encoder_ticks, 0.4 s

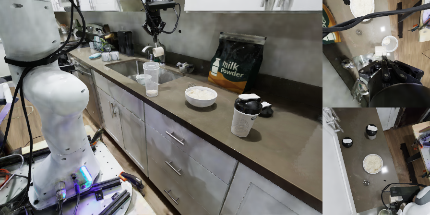R joints 15 2 10 -101 -2 108 -50, 549 243 304, 10 0 -100, -97 23 -9, 3. Camera -23 -494 432, 55 66 -51, 77 -64 0
2220,2068,2158,904,2020,3282,1478,3

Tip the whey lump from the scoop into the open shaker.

2226,1852,2219,579,1826,3542,1670,0
